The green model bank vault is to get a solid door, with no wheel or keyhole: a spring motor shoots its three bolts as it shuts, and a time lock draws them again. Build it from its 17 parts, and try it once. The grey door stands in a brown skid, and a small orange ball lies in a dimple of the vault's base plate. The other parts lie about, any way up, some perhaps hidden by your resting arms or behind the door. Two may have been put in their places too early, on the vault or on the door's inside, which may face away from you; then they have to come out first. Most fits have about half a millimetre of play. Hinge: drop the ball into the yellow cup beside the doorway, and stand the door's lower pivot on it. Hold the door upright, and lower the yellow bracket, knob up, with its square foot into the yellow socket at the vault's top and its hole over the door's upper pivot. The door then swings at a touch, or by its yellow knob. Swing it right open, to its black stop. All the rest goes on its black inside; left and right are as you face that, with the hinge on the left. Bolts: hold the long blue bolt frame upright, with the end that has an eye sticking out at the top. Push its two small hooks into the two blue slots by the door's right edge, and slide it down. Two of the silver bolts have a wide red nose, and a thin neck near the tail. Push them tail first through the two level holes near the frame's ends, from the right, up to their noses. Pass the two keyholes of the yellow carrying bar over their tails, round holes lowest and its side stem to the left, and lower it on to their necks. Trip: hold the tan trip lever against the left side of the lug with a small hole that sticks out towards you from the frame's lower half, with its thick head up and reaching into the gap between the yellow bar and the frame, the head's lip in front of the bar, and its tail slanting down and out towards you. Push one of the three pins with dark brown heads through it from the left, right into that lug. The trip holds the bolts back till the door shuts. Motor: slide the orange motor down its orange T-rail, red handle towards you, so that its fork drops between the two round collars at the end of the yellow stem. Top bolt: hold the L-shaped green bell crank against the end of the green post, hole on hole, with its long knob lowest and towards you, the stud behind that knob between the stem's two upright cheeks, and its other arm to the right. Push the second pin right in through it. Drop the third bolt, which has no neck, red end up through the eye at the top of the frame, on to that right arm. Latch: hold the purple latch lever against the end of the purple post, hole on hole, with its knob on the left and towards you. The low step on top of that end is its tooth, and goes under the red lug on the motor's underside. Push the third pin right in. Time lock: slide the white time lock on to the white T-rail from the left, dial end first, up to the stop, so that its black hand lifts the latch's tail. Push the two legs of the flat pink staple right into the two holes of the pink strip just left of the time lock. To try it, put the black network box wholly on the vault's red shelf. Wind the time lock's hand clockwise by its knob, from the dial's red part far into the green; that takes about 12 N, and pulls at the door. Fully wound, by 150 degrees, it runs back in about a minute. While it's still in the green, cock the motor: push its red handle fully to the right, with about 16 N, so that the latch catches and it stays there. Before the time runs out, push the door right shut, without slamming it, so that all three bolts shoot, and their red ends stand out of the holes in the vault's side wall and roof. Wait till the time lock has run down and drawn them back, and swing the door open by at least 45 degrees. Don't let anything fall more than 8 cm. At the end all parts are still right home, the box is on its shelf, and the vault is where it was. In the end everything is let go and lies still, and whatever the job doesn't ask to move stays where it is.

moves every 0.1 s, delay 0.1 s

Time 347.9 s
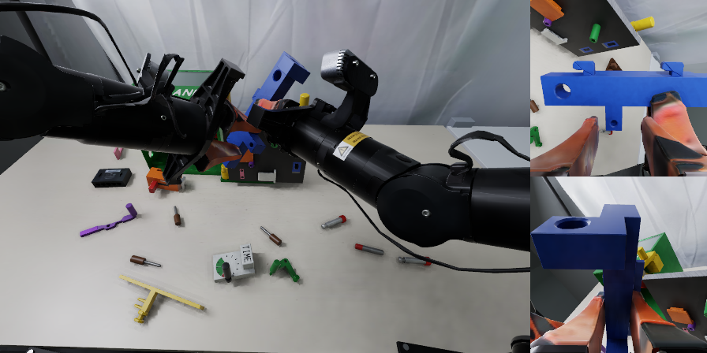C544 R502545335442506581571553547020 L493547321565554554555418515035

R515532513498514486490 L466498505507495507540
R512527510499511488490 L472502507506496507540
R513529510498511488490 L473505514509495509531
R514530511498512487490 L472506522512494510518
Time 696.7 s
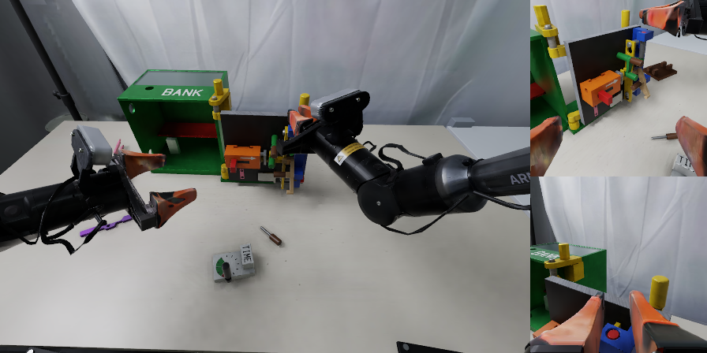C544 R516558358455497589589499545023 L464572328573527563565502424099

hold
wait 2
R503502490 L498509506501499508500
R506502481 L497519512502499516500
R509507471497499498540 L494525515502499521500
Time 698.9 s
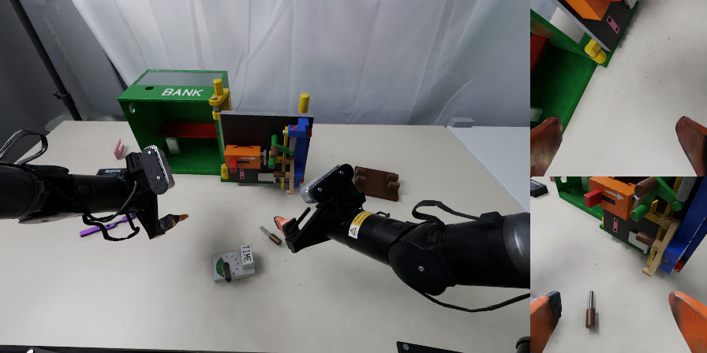C544 R517594325451555567579497561098 L453597339534570563536552422099

R497532480486496491500 L487509507500502517500
R497532480486496491500 L486509507500502518500
R496533478485496490500 L486509506500503520500
R495528482487496492500 L487507505500503518500
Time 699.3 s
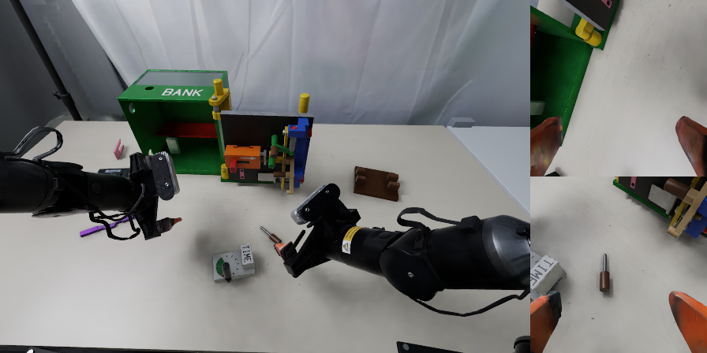C544 R517605317455571555576498565098 L450601341522576561525556421099

R495516489492498495500 L485507505499504520500
R497505497496500499500 L483507506499504522500
R497500500 L481507506498505525500
R497499501 L479506505497505526500
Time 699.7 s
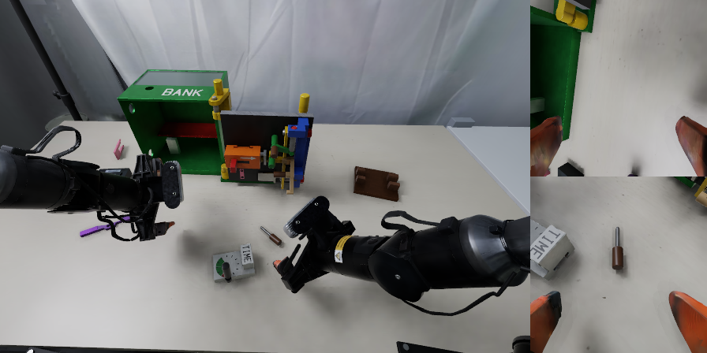C544 R516610314457576549574499567098 L446604342509580559508559420099

R497499501 L480506503496505526500
R497499501 L480505502495504525500
R497499501 L481504501495505525500
R497499501 L481502501495505525500
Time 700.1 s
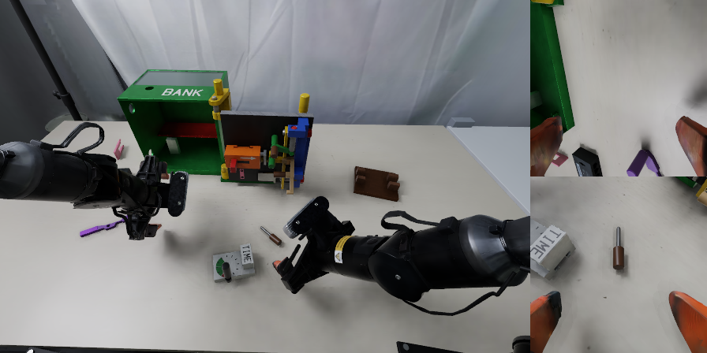C544 R516610314457576549574499567098 L440607342491583555487554417099

R497498501 L481500500494505525500
R497498501 L481499500494505525500
R498499501 L482497499493505526500
L483497498493504525500
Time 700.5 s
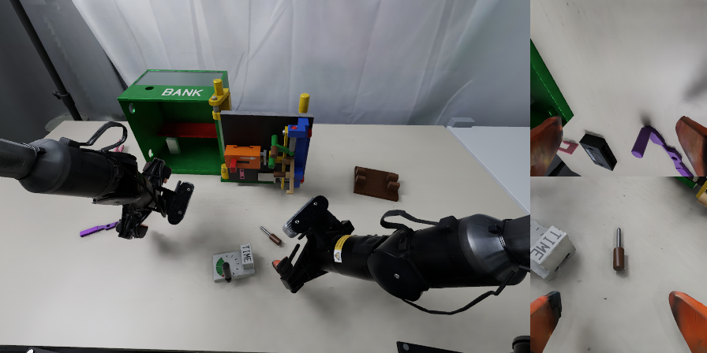C544 R516609315457576549574499567098 L436608342473582550468541415099

L483495497492504525500
L484494497492504524500
L488494498494503518500
L489494497494502517500
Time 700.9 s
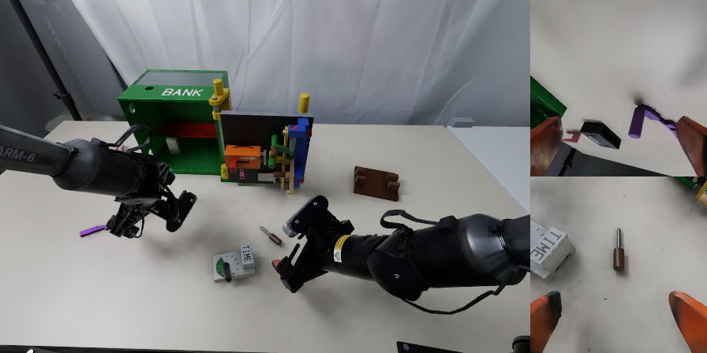C544 R516609315457576549575499567098 L432608341457578544456525414099

L489494497494502518500
L491494497495502516500
L490493497493502518500
L490493496491503520500
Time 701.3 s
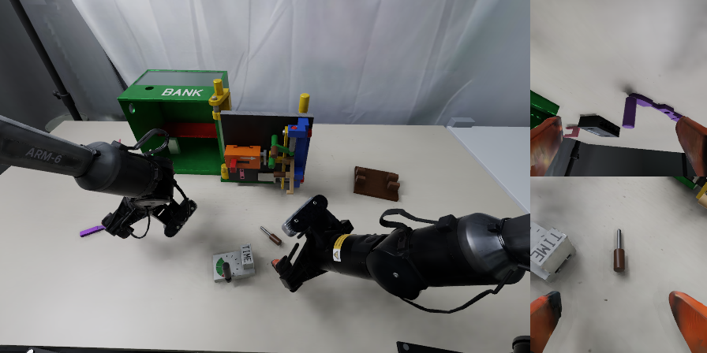C544 R516609315457576549575500567098 L430607339446574541451512414099

L492493497493502516500
L494493498497501510500
L496494500499500505500
L497494500500499503500
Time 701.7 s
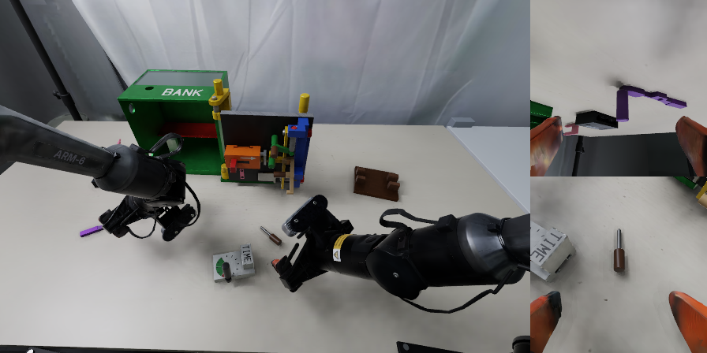C544 R516609315457576549575500567098 L428607339439570538448501415099

L497494501500499503500
L497495500501499503500
L496495500501499503500
L496495500501499503500
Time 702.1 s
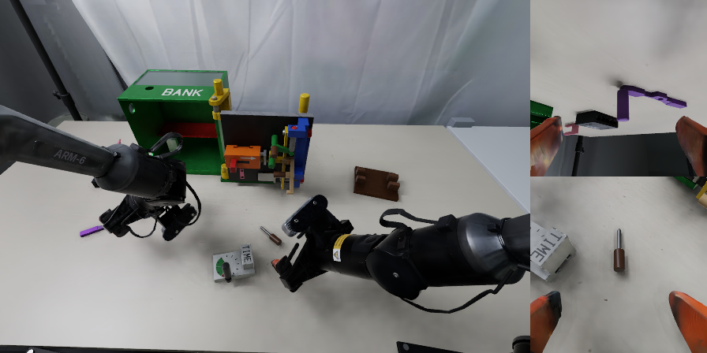C544 R516609315457576549575500567098 L429607339439570538448501415099

L496495500500500503500
L496495500500500503500
L496495500500500504500
L496495500501499503500
L496495500501499503500
R496508507501500500460 L496495500500499503500
R492514512501500500460 L496495500500500503500
R491511512502500501460 L496495500500500503500
R491508513502500502464 L496495500501499503500
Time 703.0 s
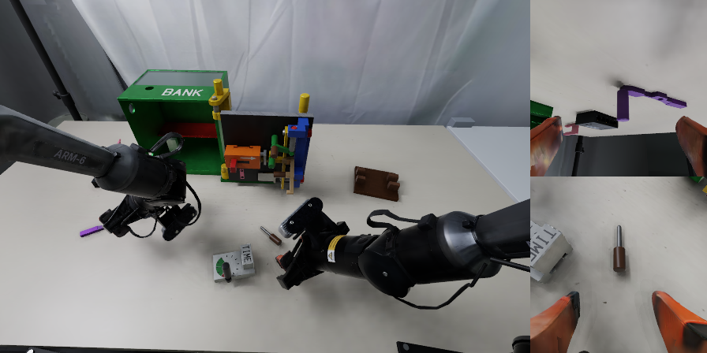C544 R514614316458577548575499567053 L429607339439570538448501415099

R492508513502500502477 L496495500501499503500
R492508512502500502491 L496495500501499503500
R495504509 L496495500500500503500
R496503509 L496495500500500504500
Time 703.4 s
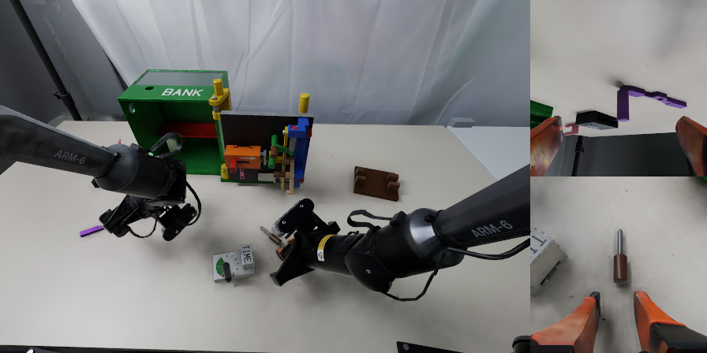C544 R512617319457577548575500567030 L429607339439570538448501415099

R496503509 L496495500500500504500
R496503509 L496495500501499503500
R496502508 L496495500501499503500
R496503508503500501500 L496495500501499503500
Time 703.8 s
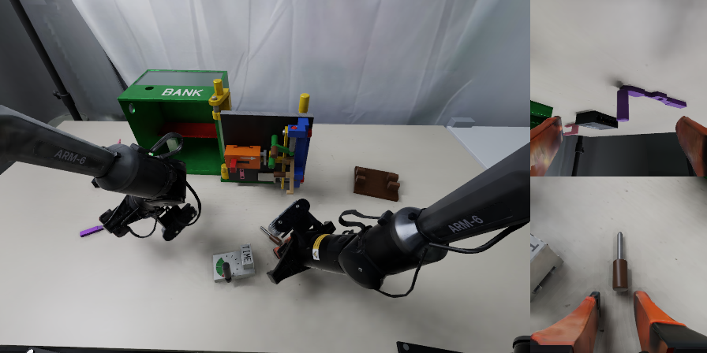C544 R510619321457576548575500567030 L429607339439570537448501415099

R496503508 L496495500500500503500
R497501507 L496495500500500503500
R499499505 L496495500500500503500
R500499503 L496495500501499503500
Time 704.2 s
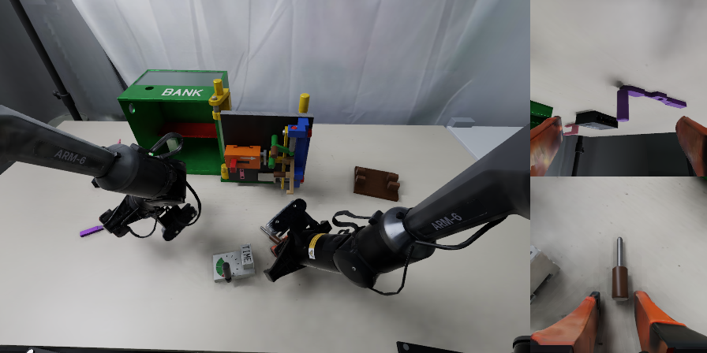C544 R509620322456575549575500567030 L429607339439570537448501415099

R501499502 L497495500501499503500
R501499502 L496495500501499503500
R501499502 L496495500500500503500
R501499502 L496495500500500503500
R501499502 L496495500500500503500
R501499502 L497495500501499503500
L496495500501499503500
L497495500501499503500
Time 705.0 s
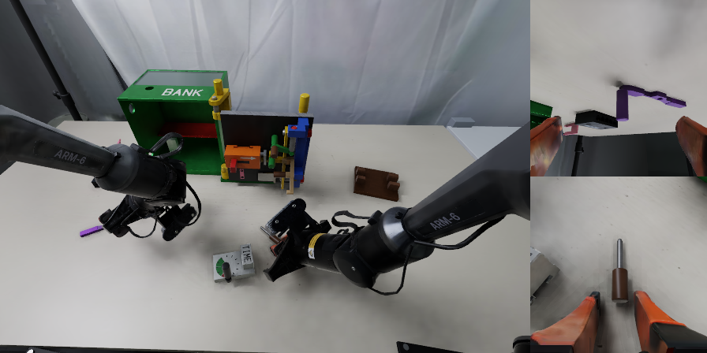C544 R509620322456575550574499567030 L428607339439570537448500415099

L497496501
L498496501
L498496501
L498496501
L498496501
L498496501
L498496501
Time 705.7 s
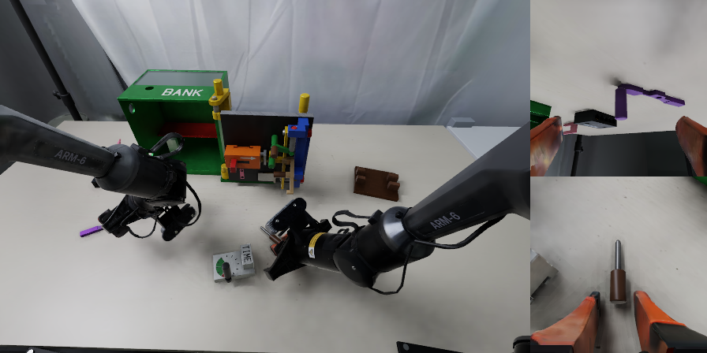C544 R509620323456575550574499567030 L428607338438569537448500414099

L498497502
L499497502
L500498501
hold
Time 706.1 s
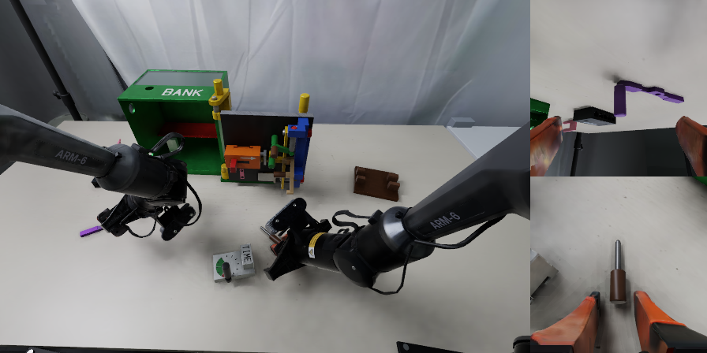C544 R509620323456575550574499567030 L428606338437568537449499414099

R500500500500500500469
R500500500500500500469
R500500500500500500484
R500500500500500500488
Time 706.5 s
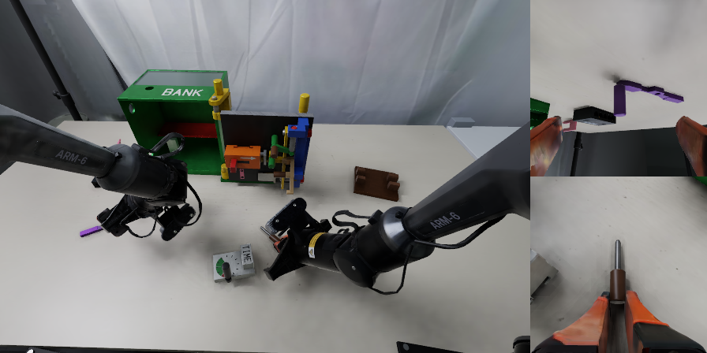C544 R509620323456575550575499567013 L428606338437568537449499414099

R500500499500500500488
R500500500500500500488
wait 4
L493507504500500500460
L486512508500499499460
L488513507499499499460
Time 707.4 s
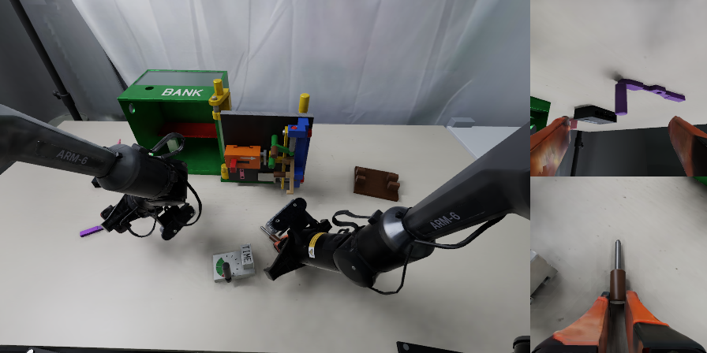C544 R509620323456575550575499567013 L427606339437568538449500414076

L488515506499500498465
L490515505499500498478
L489516505499500498492
L492513502
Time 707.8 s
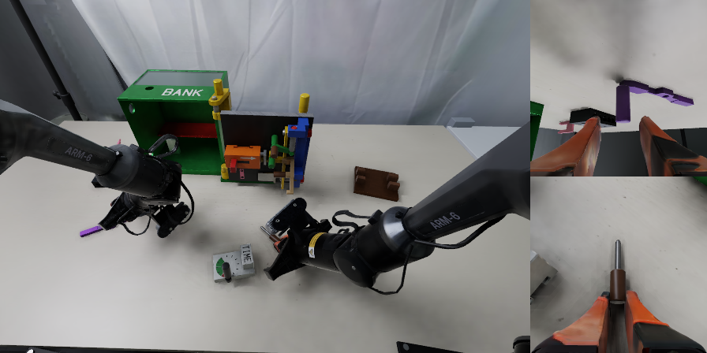C544 R509620323456575550575499567013 L423609342437568537449500414032

L493512501
L494511501
L494511501
L494511500
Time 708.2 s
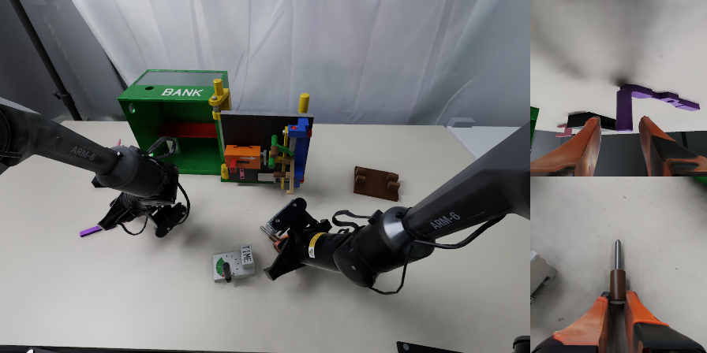C544 R509620323456575550575499567013 L421611343437568537450500414032

L494511501
L493512501
L495510499
L497508498
